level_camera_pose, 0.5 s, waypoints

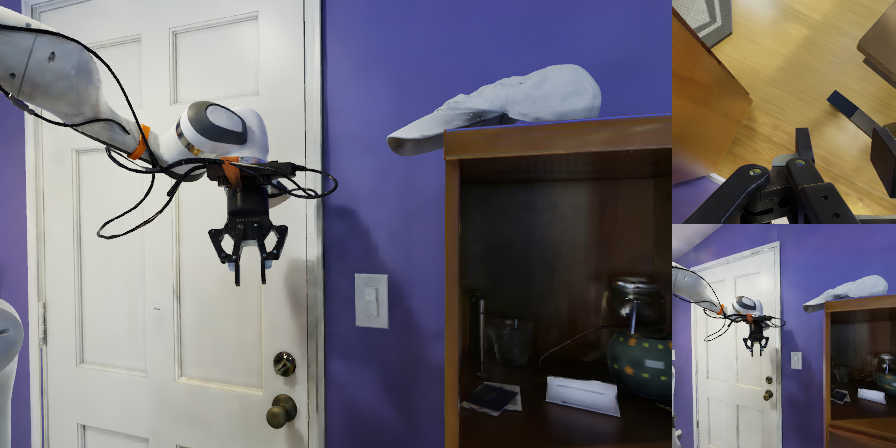R -145 99 649, 12 89 -45, -98 4 -17, 38. Camera -100, 0 2 100, 100 1 0
R464525412512589455402504483038

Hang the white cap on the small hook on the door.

R479508401526554420417471453038
